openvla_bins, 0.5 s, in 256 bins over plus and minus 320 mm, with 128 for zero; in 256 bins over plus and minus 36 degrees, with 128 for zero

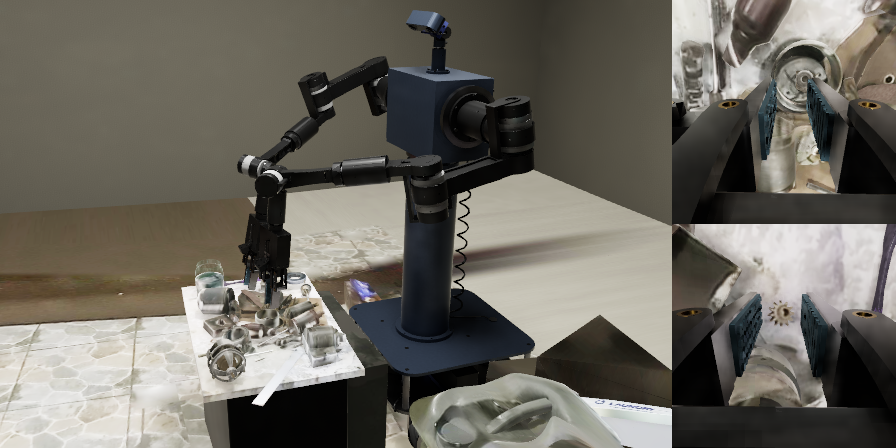R -260 178 2025, -19 95 25, -44 -31 84, 27. L -172 205 1801, -8 94 34, -56 -33 76, 21. Camera 894, 0 -94 -34

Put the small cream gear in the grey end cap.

128 130 129 128 130 129 86 129 128 126 128 128 128 64
